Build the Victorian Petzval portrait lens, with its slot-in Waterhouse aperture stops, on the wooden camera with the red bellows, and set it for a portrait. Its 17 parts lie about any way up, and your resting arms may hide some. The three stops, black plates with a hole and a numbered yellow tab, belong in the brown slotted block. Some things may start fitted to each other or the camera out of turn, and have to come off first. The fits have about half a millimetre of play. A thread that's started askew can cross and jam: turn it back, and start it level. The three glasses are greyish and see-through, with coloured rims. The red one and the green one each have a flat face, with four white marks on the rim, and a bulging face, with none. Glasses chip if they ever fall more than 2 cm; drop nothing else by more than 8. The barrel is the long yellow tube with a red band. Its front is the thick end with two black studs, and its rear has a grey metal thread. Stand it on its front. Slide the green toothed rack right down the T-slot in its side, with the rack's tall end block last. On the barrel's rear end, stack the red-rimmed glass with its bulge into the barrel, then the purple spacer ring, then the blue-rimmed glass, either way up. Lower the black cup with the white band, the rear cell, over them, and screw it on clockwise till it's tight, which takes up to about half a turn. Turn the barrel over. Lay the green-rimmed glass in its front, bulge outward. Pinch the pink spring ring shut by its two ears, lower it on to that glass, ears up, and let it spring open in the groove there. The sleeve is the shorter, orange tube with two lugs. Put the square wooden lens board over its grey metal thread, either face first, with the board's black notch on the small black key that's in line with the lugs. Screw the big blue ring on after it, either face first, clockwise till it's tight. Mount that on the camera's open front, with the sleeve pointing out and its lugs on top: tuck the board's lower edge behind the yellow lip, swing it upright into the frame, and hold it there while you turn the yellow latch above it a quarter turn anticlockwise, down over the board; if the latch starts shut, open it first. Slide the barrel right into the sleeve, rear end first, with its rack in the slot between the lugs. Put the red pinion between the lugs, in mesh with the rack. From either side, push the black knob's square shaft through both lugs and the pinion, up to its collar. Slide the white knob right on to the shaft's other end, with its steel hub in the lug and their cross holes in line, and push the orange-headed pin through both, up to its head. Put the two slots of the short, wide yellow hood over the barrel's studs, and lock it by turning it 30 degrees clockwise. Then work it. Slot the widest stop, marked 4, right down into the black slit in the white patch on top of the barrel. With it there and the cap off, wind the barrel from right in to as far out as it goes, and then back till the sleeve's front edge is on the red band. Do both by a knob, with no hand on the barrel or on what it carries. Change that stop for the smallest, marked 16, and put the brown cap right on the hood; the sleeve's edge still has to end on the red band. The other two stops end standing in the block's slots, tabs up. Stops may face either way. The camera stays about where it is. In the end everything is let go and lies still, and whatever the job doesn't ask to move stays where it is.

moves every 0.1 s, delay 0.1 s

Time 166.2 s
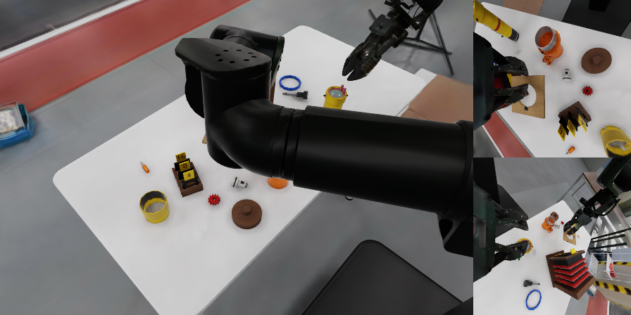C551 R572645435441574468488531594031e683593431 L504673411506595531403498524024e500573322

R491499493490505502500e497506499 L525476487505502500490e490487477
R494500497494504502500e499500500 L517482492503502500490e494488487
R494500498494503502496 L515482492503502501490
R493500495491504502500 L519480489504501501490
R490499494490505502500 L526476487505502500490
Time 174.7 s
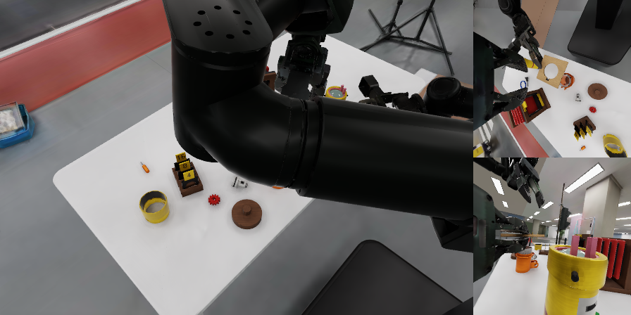C551 R549662405402504482502599512007e681629383 L534634403510590542404498527050e496554309

R493520487494507501494 L494522510498498500521
R486516491494507501494 L500520506499499500517
R484513491495506501494 L501518503498499499513
R488509494497504501494 L500513502499500499505
R489503497498502501494e496502504 L500511502500500500519
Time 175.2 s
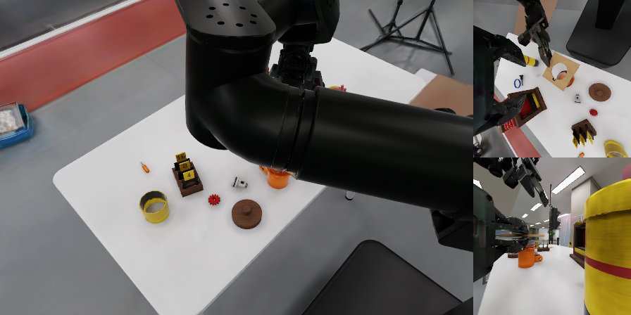C551 R544671399400501495501600502007e677632372 L533644407509592539403499525075e497557316

R489500500e498501510 L501510502500500500518
R490500499 L501509502499500500514
R491500500500501500494 L500508501499500500506
R492499501 L500507501
R492499499e498500508 L501507501
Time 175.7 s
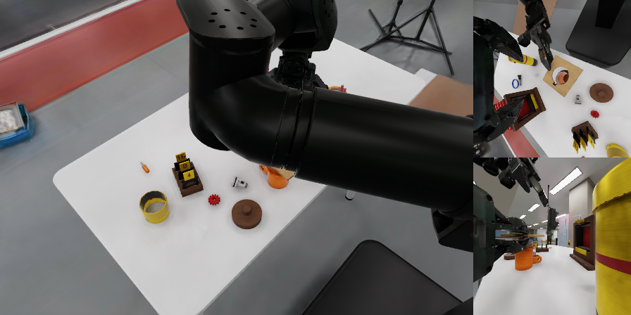C551 R540672399400500497500600500007e674633373 L533648408509592538403499525093e497559318

R492500500e499500512 L501507502
R494501499 L500505501
R497500499 L500503500
hold
hold
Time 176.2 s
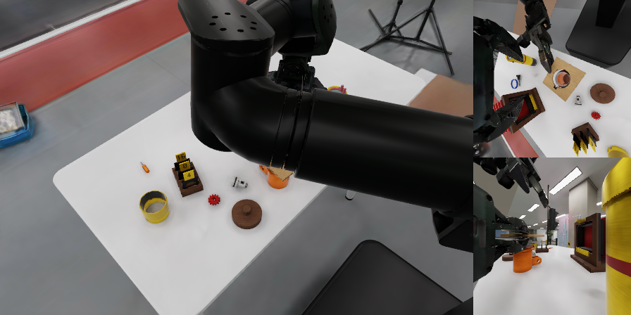C551 R537672398400500497500600500007e673633375 L533650409509592538403499525093e498560318

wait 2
R499502502
R499504503
R499505503
R499505501e499500510
R500503500e500499509
hold
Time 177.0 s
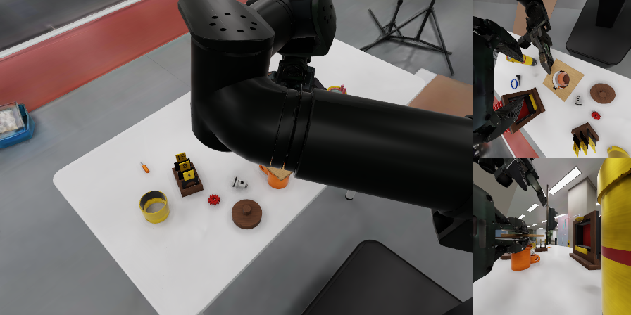C551 R537674400400500497500600500007e673633377 L533650409509592538403500525093e498560318

hold
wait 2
R500502500500499500494
R500505500
R500506501500498500494
R500506500
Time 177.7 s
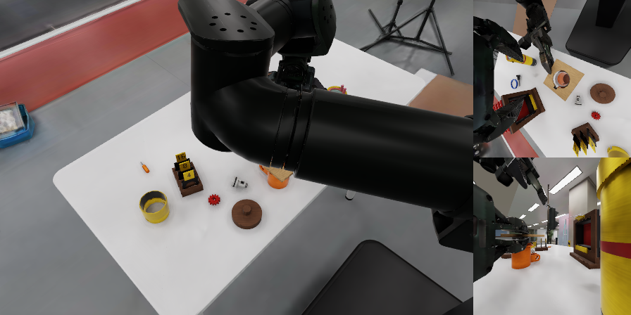C551 R537675400400500496500600500007e672633379 L533650409509592538403500525093e498560318

R500503501
hold
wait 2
R500501499
R500501499500499500494
hold
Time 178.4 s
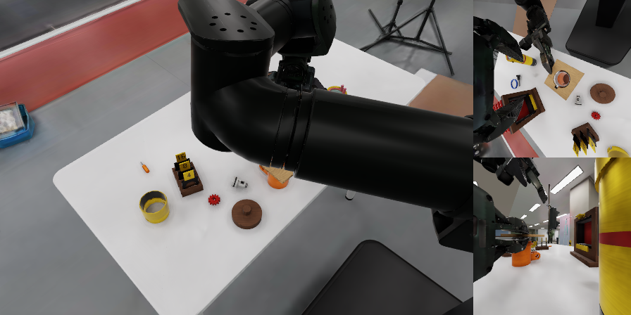C551 R537676400400500495500600500007e672633380 L533650409509592538403500525093e498560318

hold
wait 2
R500502500
R500504500
R499505500
R499504500
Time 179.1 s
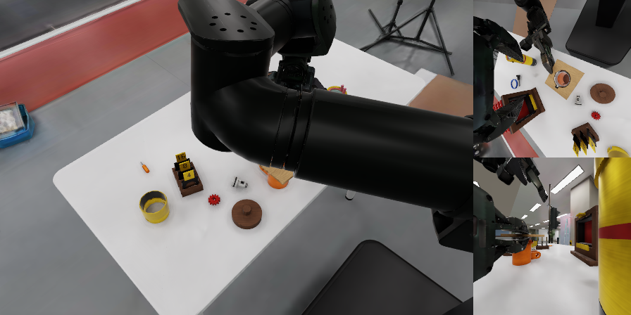C551 R537677400400500494500600500007e671634381 L533650409509592538403500525093e498560318

R500505499
R500506499499499500494
R500508499499499501494e497500508
R500509500499500501494
R501509499
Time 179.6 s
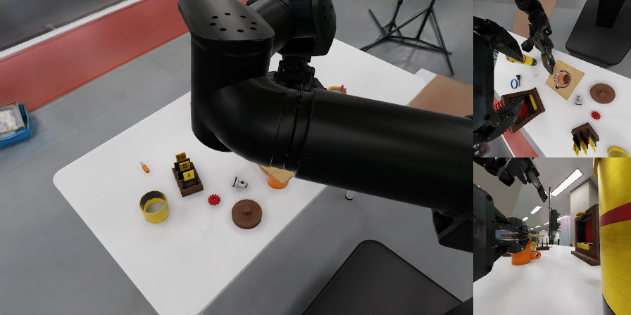C551 R536678400400497493497600499007e669634382 L533650409509592538403500525093e498560318

R501508500499500499494
R499504500
R499503500
R499504500
R499505500
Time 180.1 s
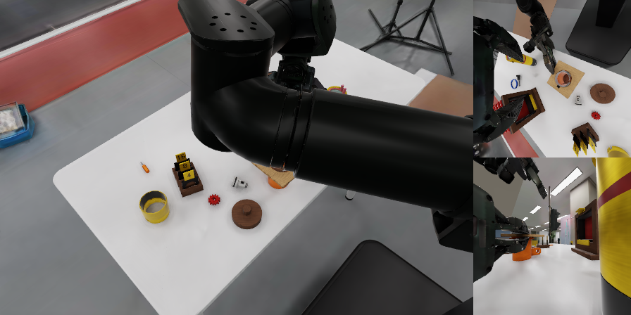C551 R537681400400498493498600498007e668634383 L533650409509592538403500525093e498560318

R500504500
R500502500
hold
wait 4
R500501500500500500514
R500501500500500500512
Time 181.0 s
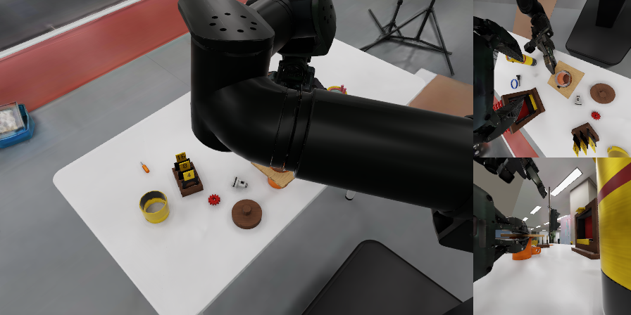C551 R537682400400497493497600498007e667634383 L533650409509592538403500525093e498560318

R500501500500500500509
hold
R499498500
R499498500
R499498499
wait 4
R513499501 L498486494500497499500
R526500502 L497472489501494498500
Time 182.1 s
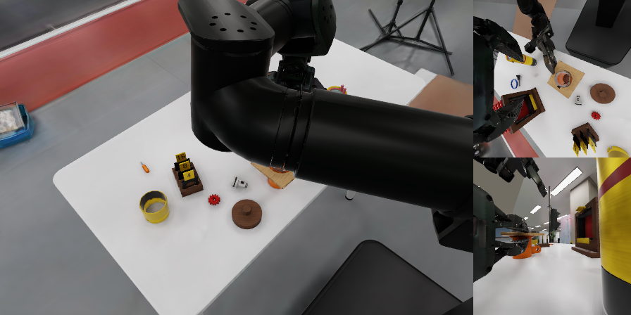C551 R537682399400497493497600498017e668634383 L533650408510592537403500524093e497560317

R521503502 L495477495502496499500
R517496501502501497500 L496477494502496499500
R517485501503501496500 L497471488502494498500
R522484502504501496500 L495464488503493498500
R517477504507501493500 L496471488503491497500
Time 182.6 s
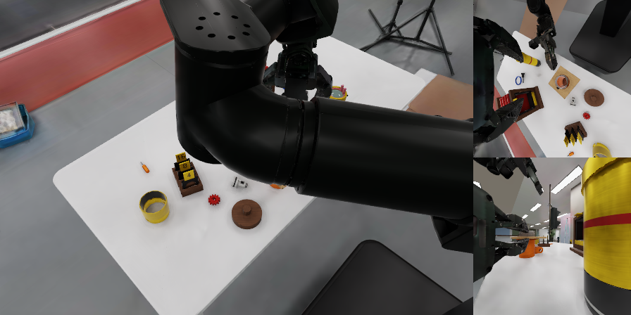C551 R547679400400501494501600501017e678630382 L532637403509591540401504514093e495556309

R511470506509501490500 L496479488504488496500
R507466506508501493500 L497486489503489496500
R512471511508501493500 L499494490503490496500e498499478
R518475516509500491500 L500498492503489495500
R518476518509500492500 L500502490502490495500
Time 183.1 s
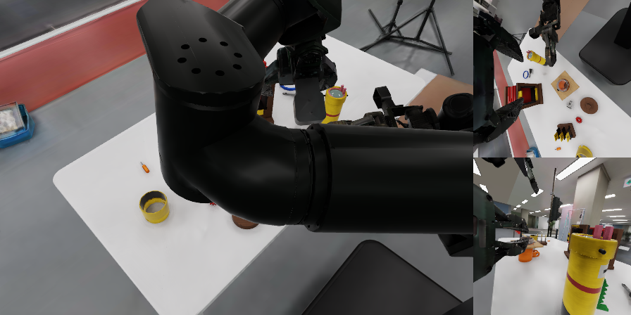C551 R553666404402518497517597515017e692622383 L531629398508588547401512494093e494554297

R518476518509501492500 L500505492503490495500
R519476518509501491500 L501508491503489494500
R518476517508501492500 L502509491502490494500
R518476518509501491500 L502510491502489494500
R519476519509501490500 L502510491502488494500
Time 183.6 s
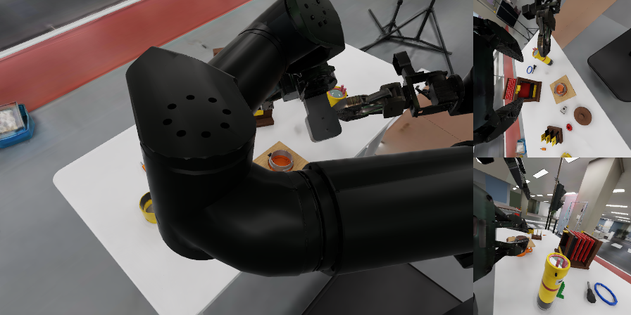C551 R562655414406533503533590530017e702612389 L530631395506584554405522476093e493559286

R517476518509500492500 L503511491502490494500
R516479521510500491506e510482510 L503511491502490494500
R516481525510501489506e507483513 L503511491503488493500
R511482522509501492505 L503510492502490494500
R505491525509500493509 L503510491501491494500
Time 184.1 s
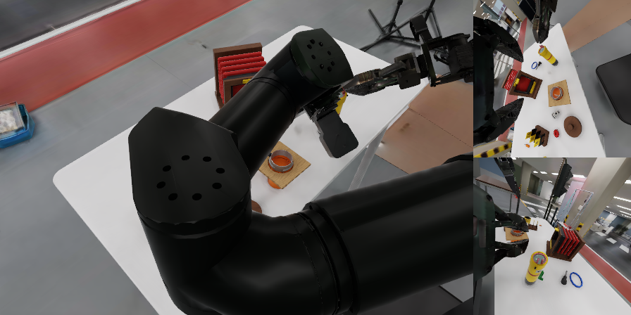C551 R570644425413548511548577542021e707602396 L531636392503580560415534459093e494566277

R502499532509500491508 L502510492503490494500
R500499534509501491505 L502510491503490494500
R495504532508501493511 L504511491502491493500
R491511531506500494510 L503509492502491493500
R490514533506500494508 L503510491502491493500
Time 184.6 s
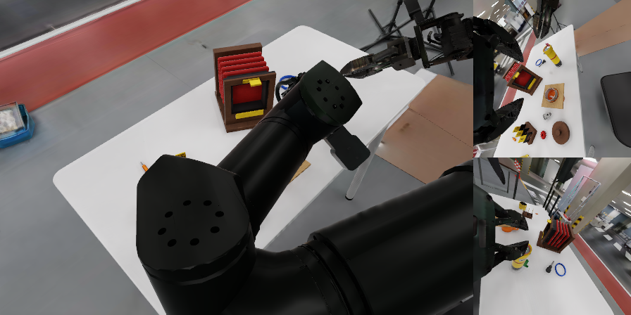C551 R570645440421558520558563552033e704599407 L531640389501577564428545447093e496570271

R493508521504500496500 L503507494502494495500
R493508520504500496512 L503507494502494495500
R491513526505500495511 L502507494503492494500
R489514533506501494508 L504510492502491492500
R492508521504501496500 L504508494501495495500
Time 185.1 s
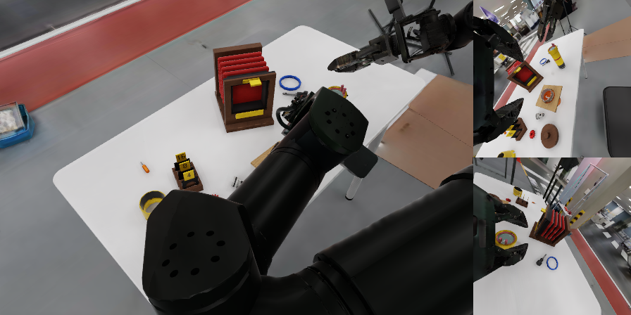C551 R565652453426562525564552556047e696600416 L531643387499573568441555440093e498574266

R492507521504500497512 L503507494502495495500
R491513527505500495512 L501507494503492493500
R489514533505501494509 L502510491502491492500
R492507520503501497500 L503507494501495495500
R492507521504501497512 L503507494502495495500
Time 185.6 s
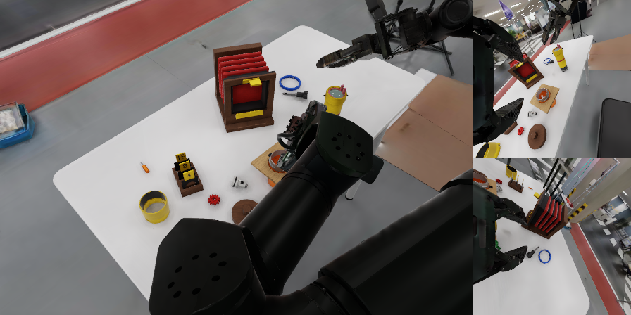C551 R561658466432566531568542560059e685604422 L532647384498570571455563437093e500577262

R491513527505500495511 L501507495504492494500
R489513532505500494509 L503511491503491492500
R492507521503501496500 L504508493501495494500
R491507520503501497512 L503507494501495495500
R491513527505500495511 L502506495503493493500
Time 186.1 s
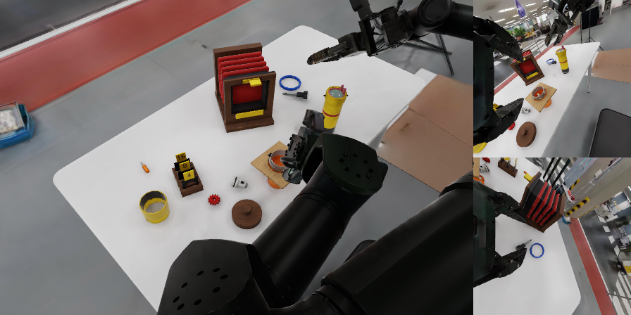C551 R557663478437569537572532562072e676607426 L532650382496566575470570436093e502579260

R489514532506501494508 L504510492503492491500
R492507520503501497500 L502508494501495495500
R493511516503500496507 L503508494501495495500
R494520523505500494507 L502507494504493492500
R491524524506501494505 L504510492504492491500
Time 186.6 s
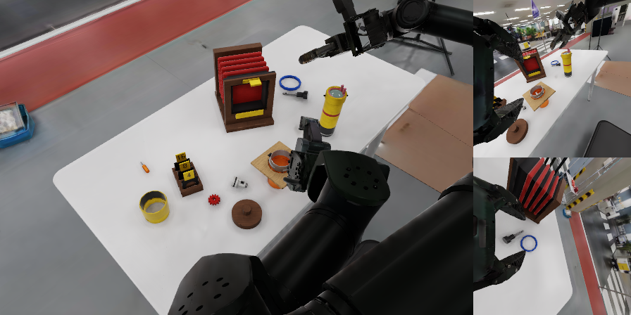C551 R553670491444570544575520563083e665609428 L532653380494562578486577438093e503582258

R494515514503501496500 L501507494501495495500
R496519505502500496505 L504507494501496494500
R499528506505500495505 L503506495504494492500
R499537503505501494500 L501509493504492491500
R500525500502501496500 L501507495501495495500
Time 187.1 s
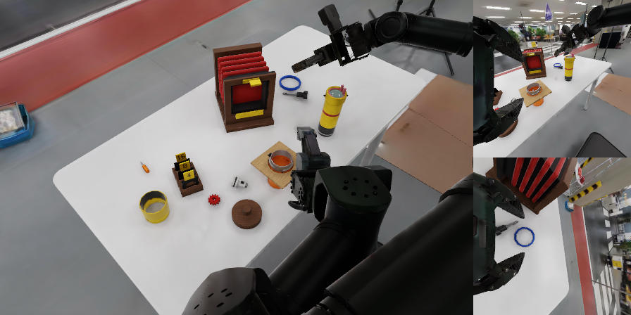C551 R551682497451571551577507564090e655612428 L533656377493558581503582442093e505584257

R499523499502500497500 L501508494503494493500
R500528502505500496500 L502510493506491488500
R501523497502500496500 L501514489505490486500
R501509497 L500513490506490487500
L500513491507489487500
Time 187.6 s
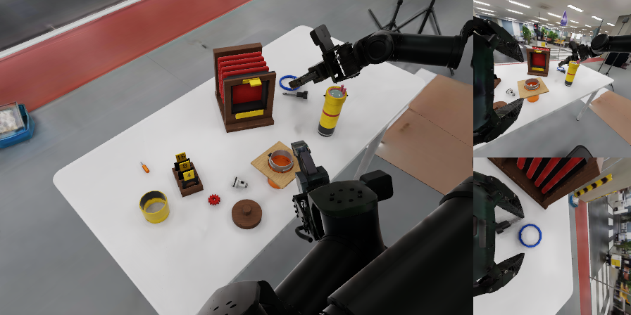C551 R551694497455571554577499564092e650616425 L534661374491552585527583452093e506585255

L501514490506490486500
L502514490506491486500
L499514490507490486500
L500515490507491486500
L501514491507492486500
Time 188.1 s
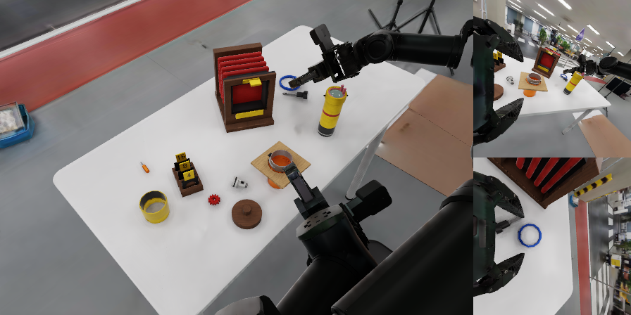C551 R551694497455571554577499564092e650616425 L535667369487542590556578471093e508587253

L501514491507492485500
L501515490507492485500
L500515490507493485495
L501516490507493485495
L500516489507493485495
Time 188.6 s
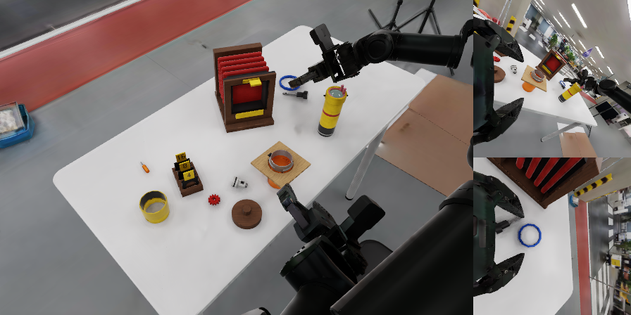C551 R551694497455571554577499564092e650616425 L535673365484532593578562492092e510592253

L502516489507494484500
L501516490507494485500
L501516490507494485500e504519513
L501516494507494484500e505522515
L500515499508495485500
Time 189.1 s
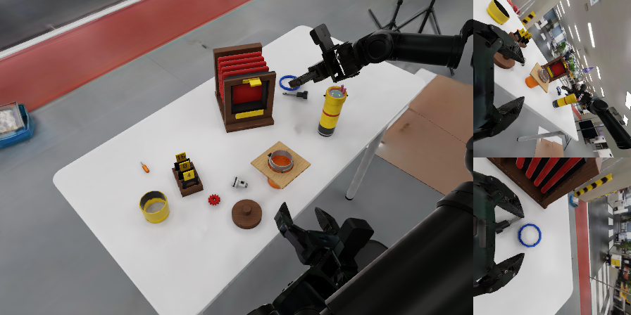C551 R551694497455571554577499564092e650616425 L536680361481523595593536510088e512601258

L497514510508495485495
L494516518507494485495
L493510529507496489495
L494507530505498493500
L493503528503499495500
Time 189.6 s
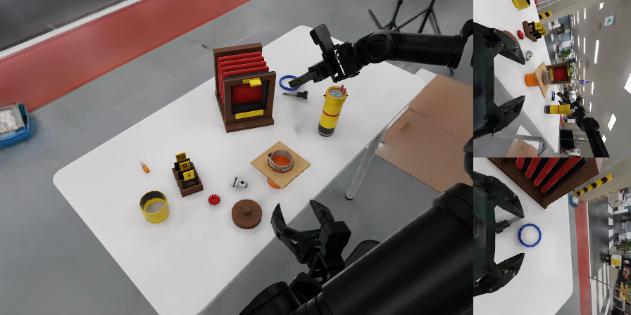C551 R551694497455571554577499564092e650616425 L534686367478516596597511521084e517613267

L494502523502499496500
L495499513
L497499511502500499500
L496500512
L496499513502499499500
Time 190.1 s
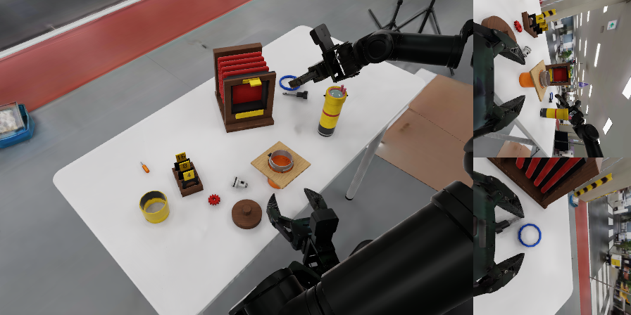C551 R551694497455571554577499564092e650616425 L532688377477514596597504522083e519617273

L496499510
L498500509501500498500
L498500508
L497499509501500499500
L496499509
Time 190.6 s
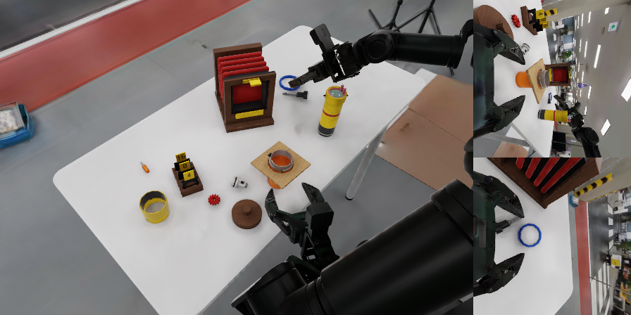C551 R551694497455571554577499564092e650616425 L531688381477514596597502523083e520619276

L497498506501500499500
L498498503
L499498502
L499498501
L499498501
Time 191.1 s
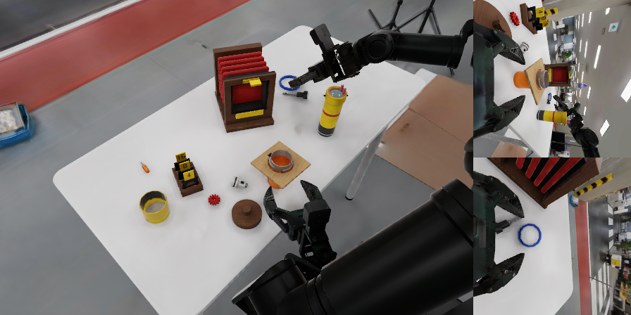C551 R551694497455571554577499564092e649616425 L530688383477513596597500523083e520620277

L499498501
L499498502
L499499502
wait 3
R495506505
R492511509
R491510506
R493508504
R493507505
R494507504
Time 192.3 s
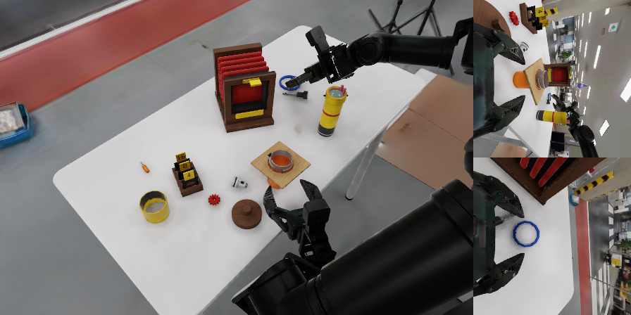C551 R549698501456571555577499563092e643615425 L530688384477513596597500523083e520620277

R495505502
R495505501
R494505502
R495505502
R495505503
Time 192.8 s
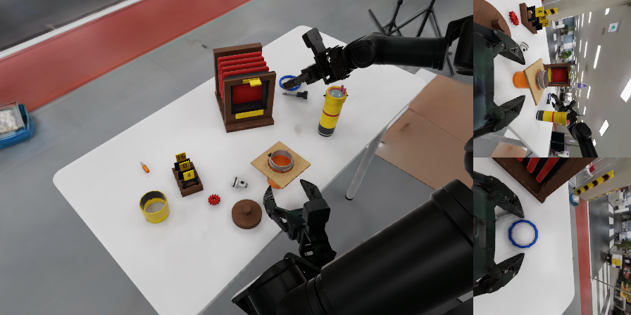C551 R547701503456571555577499563092e639615425 L530688384477513596597500523083e520620277

R496503501
R497501499
R498500498
R498500498500499501460
R498501498500499501460
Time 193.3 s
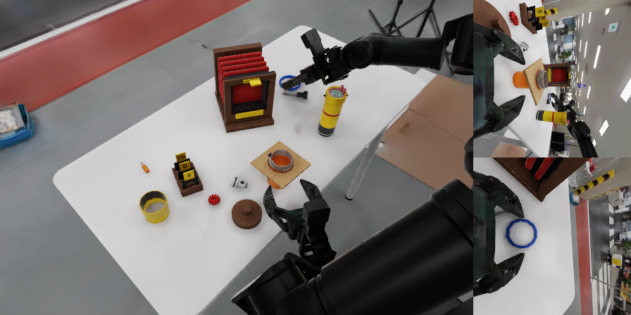C551 R546702504456571555577499563090e637615425 L530688384477513596597500523083e520620277

R499501498500499500460
R500503498500499499460
R500502498500500500460
R500502498500500500460
R500502498
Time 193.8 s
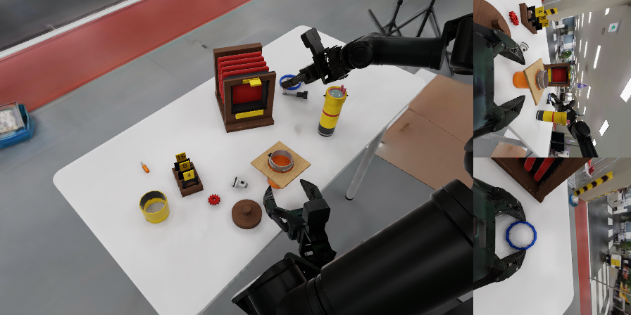C551 R546701504455571555577500564078e637615425 L530688384477513596597500523083e520620277

R500502497
R499502497
R500503498
R500502498
R500502498
R500502498
R500502497
R500502497
R500502497
R500502498
R500502498
R500502498
R500502498
R500502498
R500502498
R500502499
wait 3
L498501509
L496501516500499500500
L497500515
L498501512
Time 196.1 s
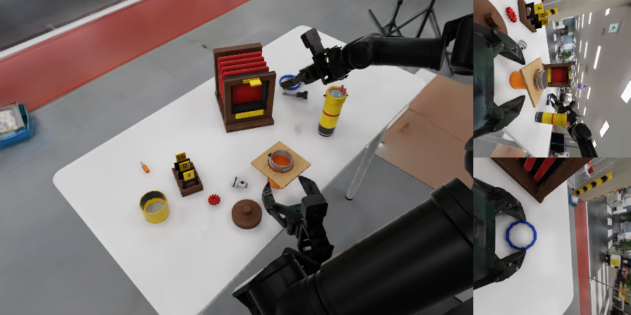C551 R546701504455570555577500564078e637615425 L529688388476513596597500524083e520620279

L498502511
L497501510
L498501507
L498501506
L499501506
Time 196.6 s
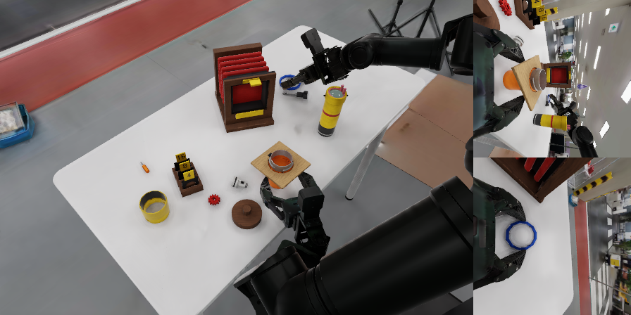C551 R546701504455570555577500564078e637615425 L528689392476513596597500524083e521621282

L498501507
L498502507
L499501505
L500501502
hold
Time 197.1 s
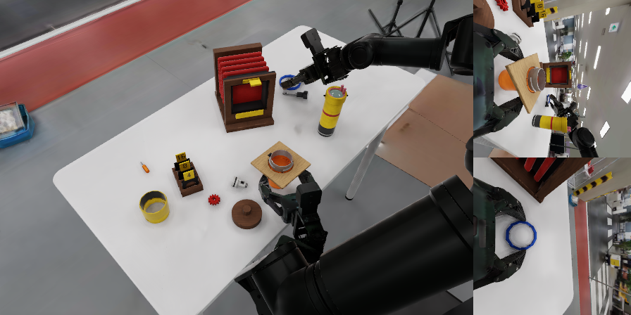C551 R546701504455570555577500564078e637615425 L527689395476513596597500524083e521622284

L500501500500500500460
L500500500500500500460
L500500499500500500460
L500501499500500500460
L500501499500500500460
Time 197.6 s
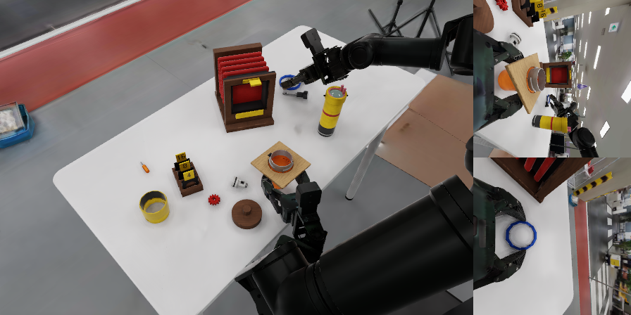C551 R546701504455570555577500564078e637615425 L527689395476513596597500524062e521622284

L500500499500500500460
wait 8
R501487499 L500500500500493500490
R501473499 L499500500500487500490
R498462501500497501490 L503500501500487499490
R496459502501495501490 L502500500500489500490
